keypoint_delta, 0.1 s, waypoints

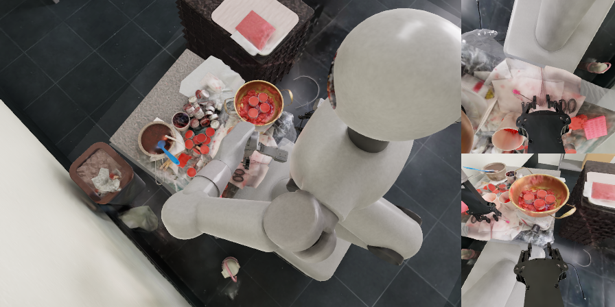R 280 1173 431, -74 62 28, 35 0 94, 42. L 80 1230 301, 12 99 -1, -17 1 -98, 26. Camera 1243, 1 97 25, 100 -1 0

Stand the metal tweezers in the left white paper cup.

R500500501500500499500500499 L499502499505500525496500474
